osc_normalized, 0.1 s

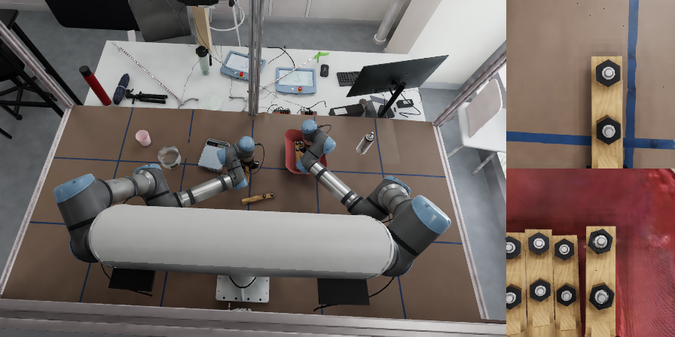R 677 -366 64, 1 -24 -97, 3 -97 24, 27. L 573 15 24, 0 0 -100, 4 -100 0, 28. Camera -155 -25 1609, 42 0 -91, 4 -100 2

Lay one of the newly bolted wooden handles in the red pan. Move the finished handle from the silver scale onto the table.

[0.000, -0.001, 0.003, 0.000, 0.000, 0.000, 0.05, -0.001, 0.000, 0.003, 0.000, 0.000, -0.003, 0.04]
